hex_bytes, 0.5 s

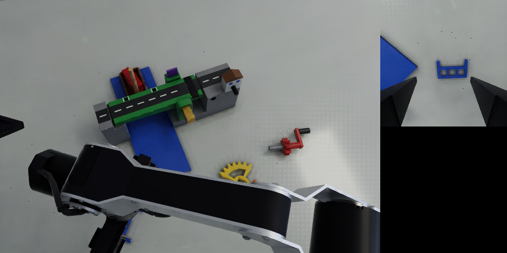R -108 558 89, -3 100 2, -38 1 -92, 86. L -271 405 187, 52 73 45, -83 56 6, 25. Camera 636, 0 91 42, 100 0 0

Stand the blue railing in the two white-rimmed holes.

7ED8838CE8018277AD010800800800800800800B7D
